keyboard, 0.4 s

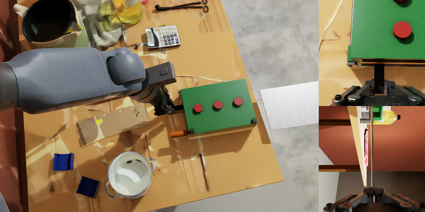R 450 831 286, -60 0 80, 0 -100 0, 3. L -19 846 307, 33 94 5, 16 -1 -99, 16. Camera 868, -7 93 35, 100 7 0

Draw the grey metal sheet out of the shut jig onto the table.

R> d8 r6 s57 x3 L> x16
